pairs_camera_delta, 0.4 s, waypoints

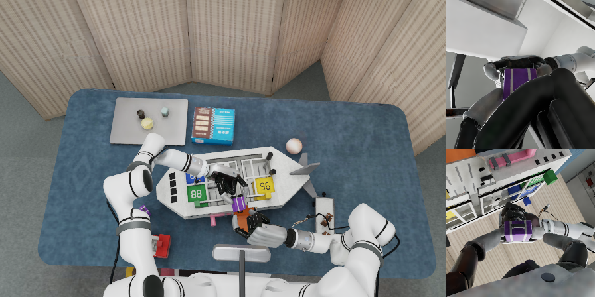R 66 206 1119, -57 -51 64, -80 15 -58, 52, tips 2 91 131, -7 136 148, -14 80 85, -30 80 74, -46 82 67. L 43 161 1146, 47 74 -48, 81 -15 57, 36, tips 9 93 127, 27 125 146, 22 86 74, 40 82 70, 57 84 61. Camera 1337, 1 -40 -92

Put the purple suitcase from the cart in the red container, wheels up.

R: position x=+33 y=-6 z=-20 rotation rx=+0.0 ry=+0.2 rz=+0.1 grip=+6 thumb thumb_x=+0 thumb_y=+1 thumb_z=-1 index index_x=+0 index_y=+0 index_z=+0 | L: position x=-15 y=+1 z=-6 rotation rx=+3.6 ry=-3.8 rz=-1.1 grip=-36 thumb thumb_x=+0 thumb_y=+0 thumb_z=+0 ring ring_x=+0 ring_y=+0 ring_z=+0 little little_x=+0 little_y=+0 little_z=+0
